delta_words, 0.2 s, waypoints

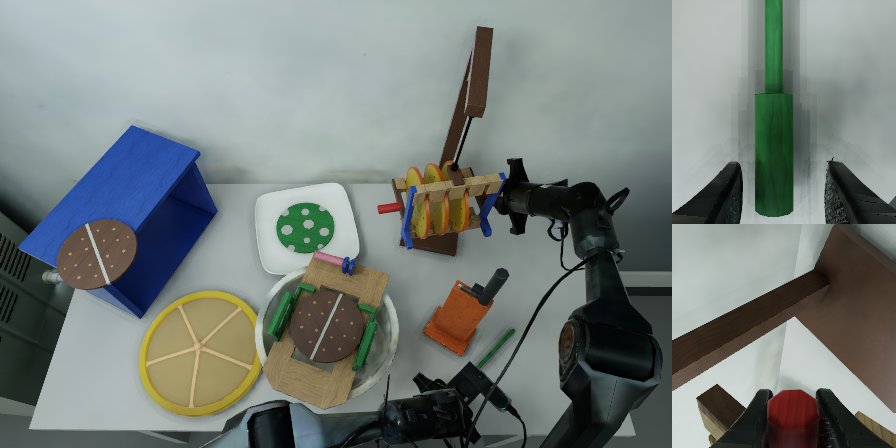R 298 756 523, -39 69 61, 11 69 -71, 17. L 194 920 147, 23 95 22, 65 2 -76, 33. Camera 944, -2 86 51, 100 2 0

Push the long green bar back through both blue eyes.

R close 17 L right 5 down 6 away 7 tipright 1 open 1
